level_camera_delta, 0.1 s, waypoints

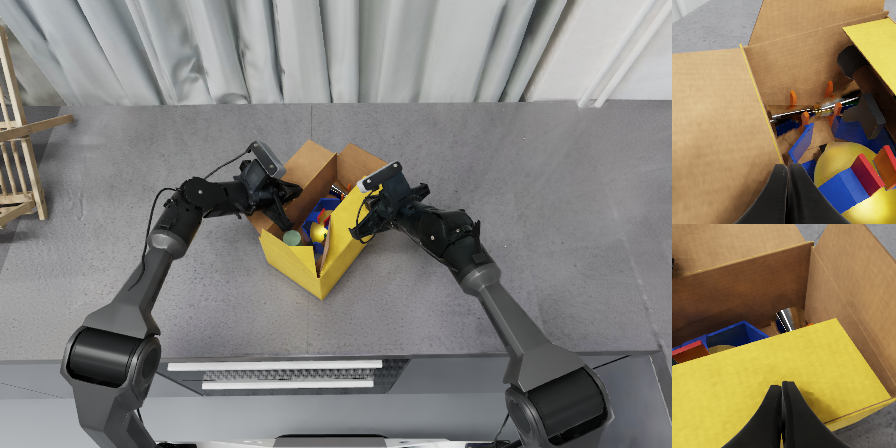R 59 724 429, -44 67 60, 81 1 58, 0. L -82 735 463, 67 59 46, 56 2 -83, 0. Camera 864, 0 88 47, 100 0 0

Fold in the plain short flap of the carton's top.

R554451514516506505500 L498512497497500503500
